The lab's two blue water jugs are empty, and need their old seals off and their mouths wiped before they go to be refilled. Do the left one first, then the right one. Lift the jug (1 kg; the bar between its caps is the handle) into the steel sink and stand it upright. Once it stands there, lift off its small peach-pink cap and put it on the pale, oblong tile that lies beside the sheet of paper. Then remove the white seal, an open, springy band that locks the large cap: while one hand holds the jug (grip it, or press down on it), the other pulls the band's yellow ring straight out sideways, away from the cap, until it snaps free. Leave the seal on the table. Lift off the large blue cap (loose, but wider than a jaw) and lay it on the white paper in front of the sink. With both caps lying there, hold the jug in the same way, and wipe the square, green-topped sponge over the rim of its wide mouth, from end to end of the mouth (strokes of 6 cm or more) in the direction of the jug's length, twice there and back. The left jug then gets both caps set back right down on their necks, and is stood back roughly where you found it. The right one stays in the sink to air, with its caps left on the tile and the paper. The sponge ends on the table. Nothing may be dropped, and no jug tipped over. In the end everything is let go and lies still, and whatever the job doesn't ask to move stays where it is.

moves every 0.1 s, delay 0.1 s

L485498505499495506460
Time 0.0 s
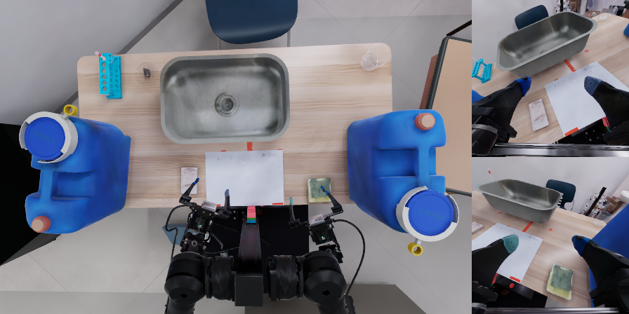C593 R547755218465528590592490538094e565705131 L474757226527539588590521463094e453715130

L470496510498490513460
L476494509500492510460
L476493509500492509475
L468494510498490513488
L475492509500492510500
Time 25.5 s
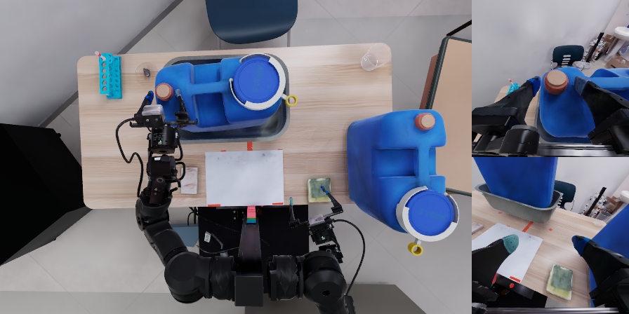C593 R547755218465528590592490538094e565705131 L449699291496527596600501503054e434720203

L500500500500500500488
L500500500500500500488
L500500500500500500488
L500500500500500500488
L500500500500500500494
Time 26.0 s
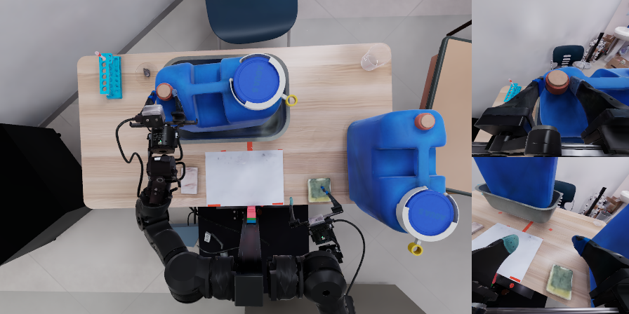C593 R547755218465528590592490538094e565705131 L449699291496527596600501503043e434720204

L500500500500500500494
L500497500500500500494
L500493500500500500504
L500487500
L500483500
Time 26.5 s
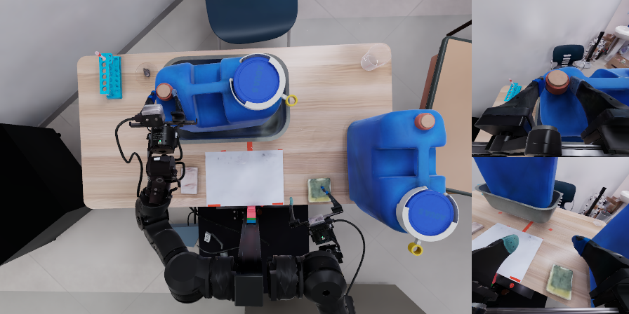C593 R547755218465528590592490538094e565705131 L449697291496528596600502503043e434719205

L499479500
L499476500
L499483500
L499493501
hold
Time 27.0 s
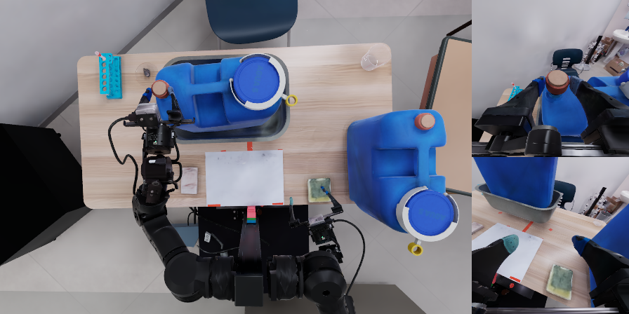C593 R547755218465528590592490538094e565705131 L449689291496526596600502503043e434715208

hold
hold
hold
R493495511500500499467 L493499487
R485490522500501498467 L485496474501499500500
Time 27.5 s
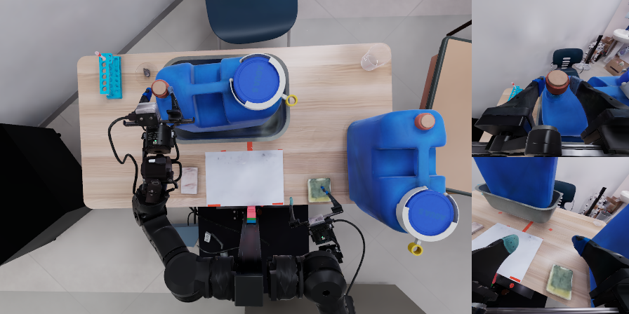C593 R547755219466530589592489538082e564706131 L449689290498528596600501502043e432716207

R480483530503501498480 L478492467502497501500
R486488520503501499500 L486495479
R488487520 L489505481
R487488524500501498500 L487516476501499500500
R483481530502501498500 L483520471
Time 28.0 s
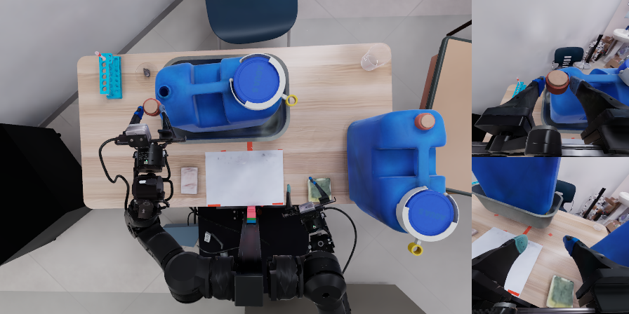C593 R540751230469531590592485537062e562714135 L442690278495526596600501504043e428718197

R488485520 L489514481
R490484520502500500500 L492517484500498501500
R490485524 L493523482
R487477531503500499500 L492532478
R492484520 L495522485
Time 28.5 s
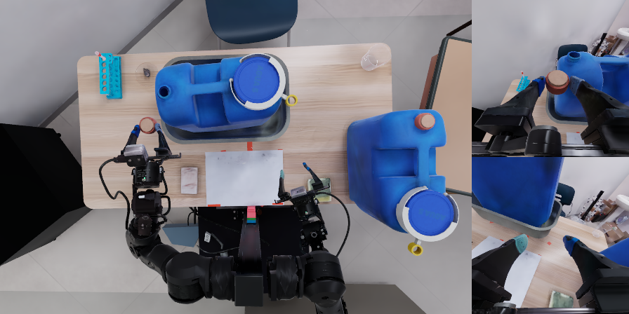C593 R535745240471531590592483536062e560723142 L438699269493525597600502506043e427724182

R493482519 L497523487
R493481523499499500500 L498525486
R492472529 L498536483
R495479519 L498524488
R496479517501499501500 L499524488
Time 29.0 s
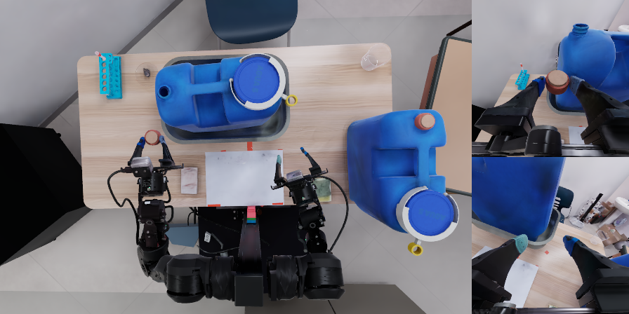C593 R532736251471531590592482535062e558733155 L437713262494526596600502506043e434730167

R497477519 L500526487500500500500
R498466524502498502500 L501537484
R498477515 L499524489
R502476513501499502500 L500526489
R504474513499498503500 L501529487500501501500
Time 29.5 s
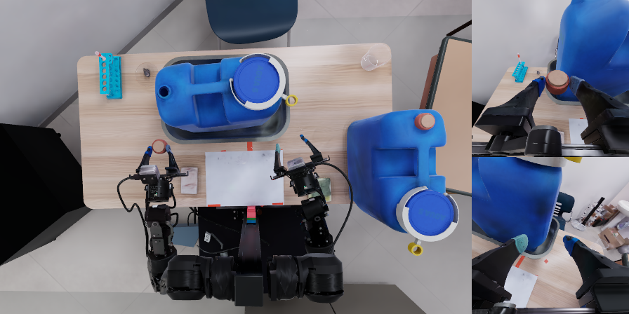C593 R530727259467535588591486539062e557738172 L437724256494524597600502506043e441730154

R506463518502498504500 L503539484e511492474
R505476512 L500526489
R508477509501498503500 L502526488498501499500
R509475508499495505500 L503528486
R514464511501495505500 L503538482498501499500
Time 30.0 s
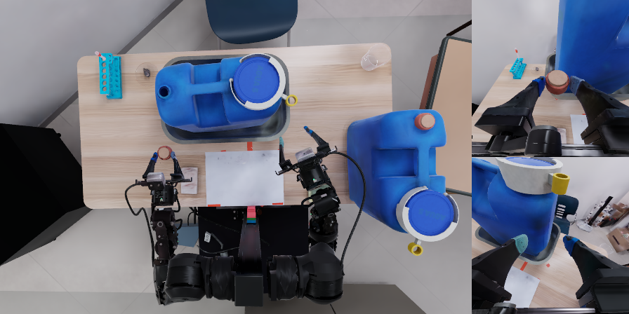C593 R532713265459531586589494545062e558737186 L439739250496525597600502504043e445728146

R511477508501497503500 L502525488
R508479510501497503500 L501525487498501500500
R503478511499493505500 L503528485500502501500
R506469514501492506500e525479526 L503537480498502500500
R506480509501496504500e524484512 L502526486
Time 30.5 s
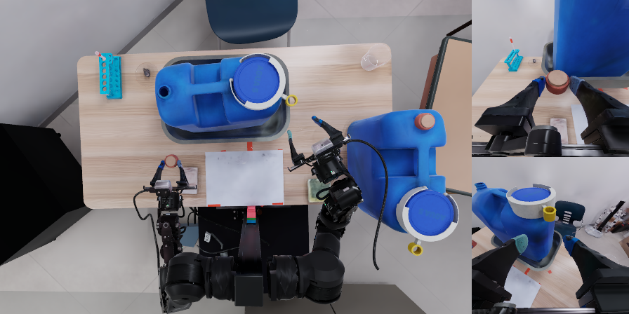C593 R534700269447526580583502555062e563733198 L441753243500525597600502500043e449726141

R506494505 L502524487499501500500
L503527484500502500500
L503536479498502499500
Re510496497 L502524486
Re512495496 L503523486499501500500
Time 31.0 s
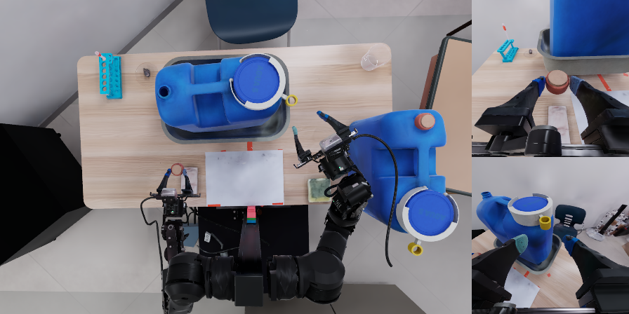C593 R536698271446525581584502555062e568729201 L442766236502527596600501497043e451725139

R501503500 L504526484501502500500
L504536480499502500500
L502524487
L502523489499501500500
Re509495498 L503526487500502500500
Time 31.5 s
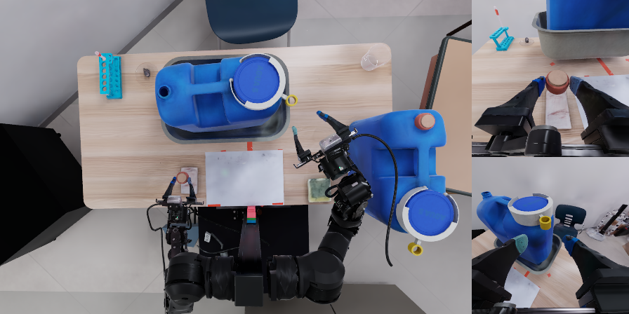C593 R536698270447525581584502555062e571728200 L444777229505526597600502494043e451726141

Re509495498 L504533484499503499500
L503521490
L501518496
L501517500
L501519499
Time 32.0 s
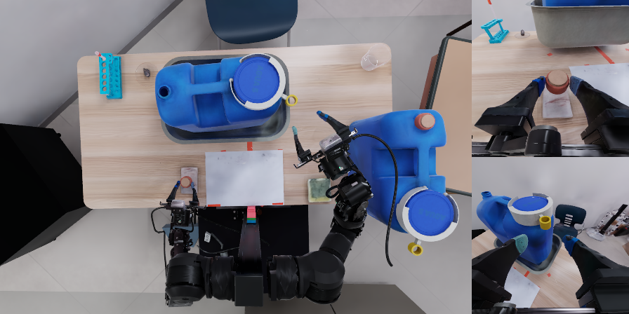C593 R536698270447526581584502555062e572728199 L444789224508527596600501492043e451730145

L501515499
L501512500
L501508501
L501507501
Re505497499 L501507501
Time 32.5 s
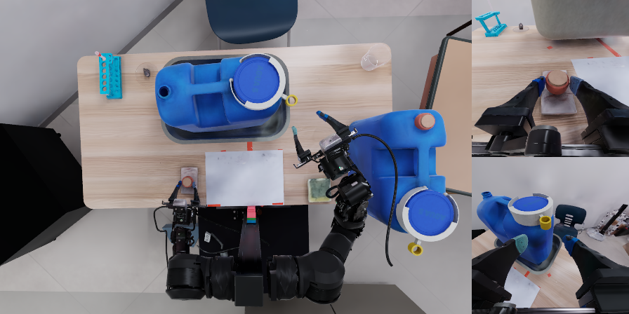C593 R536698270447526581584502555062e573727199 L444794224508527596600501492043e452733150

Re506497499 L502508501
L502508501
L502505500
L501502500
L502501500
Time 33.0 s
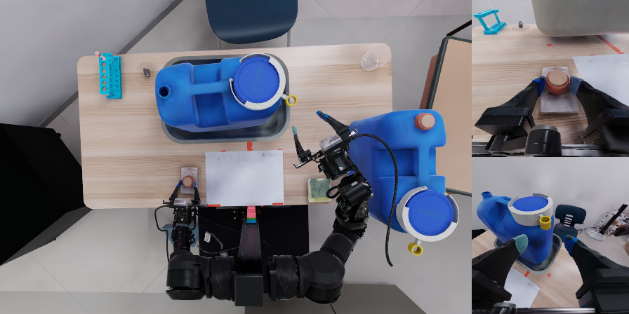C593 R536698271447526581584502555062e574727199 L444797224508526596600501492043e452734153

L502501500
L502501500
L502501500
L502501500
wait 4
L500501500499500500518
L500501500499500501518
L499498501501500500512
